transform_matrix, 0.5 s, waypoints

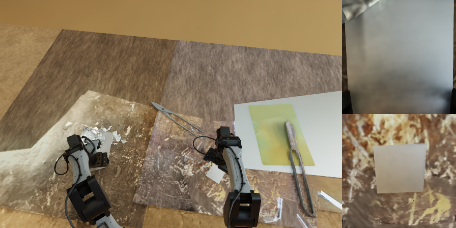R 384 -152 97, -1 -1 -100, -45 -89 1, 97. L 335 429 52, 26 -8 -96, 20 -97 14, 83. Camera -7 16 1099, 54 8 -84, 15 -99 0
right matrix: 0.893 -0.449 -0.010 0.384 -0.449 -0.893 -0.007 -0.152 -0.005 0.011 -1.000 0.097; gripper: 0.097
left matrix: 0.945 0.201 0.258 0.335 0.230 -0.970 -0.084 0.429 0.233 0.139 -0.962 0.052; gripper: 0.083

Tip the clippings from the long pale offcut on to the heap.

right matrix: 0.893 -0.449 -0.008 0.384 -0.449 -0.893 -0.007 -0.152 -0.004 0.010 -1.000 0.097; gripper: 0.098
left matrix: 0.908 0.166 0.384 0.355 0.315 -0.877 -0.364 0.439 0.276 0.452 -0.848 0.078; gripper: 0.069
